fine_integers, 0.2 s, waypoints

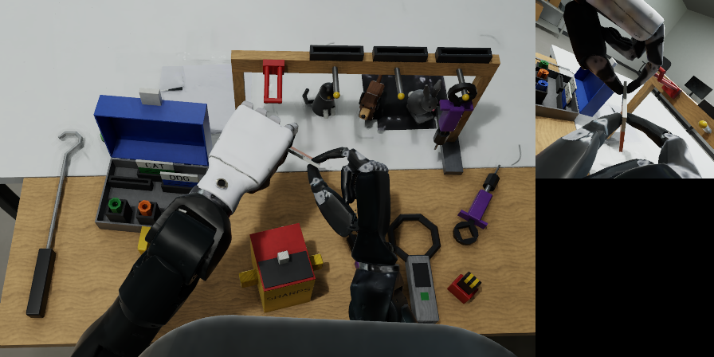R 478 -11 185, 54 84 -6, 70 -40 59, 3, tips 8 113 154, 9 140 170, 0 109 113, -18 110 112, -34 114 112. L 491 25 194, 44 -41 -80, 69 -40 60, 2, tips 15 102 165, 16 132 170, 13 100 115, 31 105 113, 47 106 109. Camera 103 25 872, 45 3 -89, 7 -100 0
47780,-1099,18489,-14457,-15543,-19630,259,805,11285,15407,851,13952,16982,-1,10867,11324,-1803,11038,11198,-3388,11365,11218,49123,2465,19429,22039,12025,2693,248,1466,10195,16489,1554,13181,17027,1320,10049,11536,3080,10539,11336,4707,10574,10886

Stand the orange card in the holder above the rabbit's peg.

47780,-1099,18489,-14457,-15543,-19630,0,805,11284,15408,851,13952,16982,-1,10867,11324,-1803,11038,11198,-3388,11365,11218,49123,2465,19429,22039,12025,2693,2800,1470,10137,16505,1578,13393,17110,1320,10049,11536,3080,10539,11336,4706,10574,10885
